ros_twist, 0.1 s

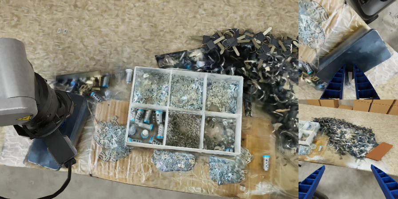R 242 -412 188, 75 31 -59, 40 -91 3, 102. L 251 273 31, -1 -8 -100, -82 57 -3, 17. Camera 146 59 875, 27 5 -96, 34 -94 5

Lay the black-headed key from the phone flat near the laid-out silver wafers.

right_twist: {linear: {x: 0.000, y: 0.000, z: 0.000}, angular: {x: 0.00, y: 0.00, z: 0.00}}
right_gripper: {position: 0.102}
left_twist: {linear: {x: -0.004, y: 0.005, z: 0.076}, angular: {x: 0.00, y: 0.00, z: 0.00}}
left_gripper: {position: 0.000}
